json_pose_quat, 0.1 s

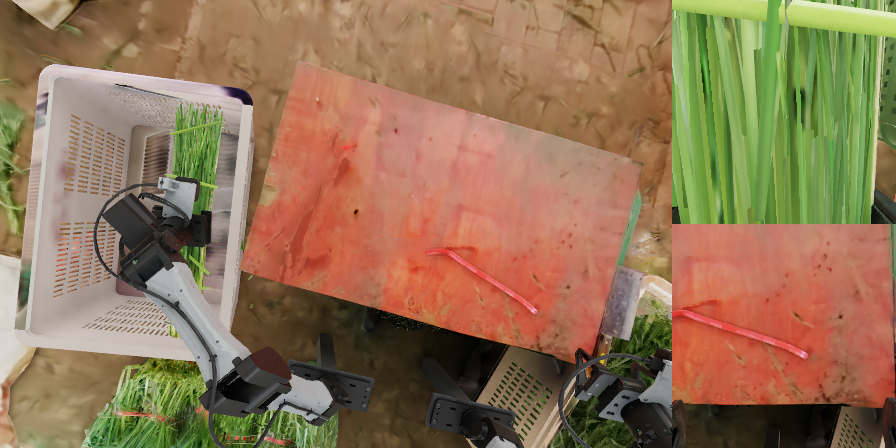R 270 -225 317, 49 1 -87, 0 -100 -1, 98. L 326 562 89, 33 5 -94, 13 -99 0, 64. Camera 387 312 953, -1 -6 -100, 25 -97 5
{"right": {"position": [0.270, -0.225, 0.317], "rotation": [0.004, -0.968, -0.001, -0.252], "gripper": 0.098}, "left": {"position": [0.326, 0.562, 0.089], "rotation": [0.012, -0.983, -0.066, -0.169], "gripper": 0.064}}

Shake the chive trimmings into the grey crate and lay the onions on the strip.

{"left": {"position": [0.318, 0.598, 0.078], "rotation": [0.023, -0.985, -0.067, -0.157], "gripper": 0.053}}
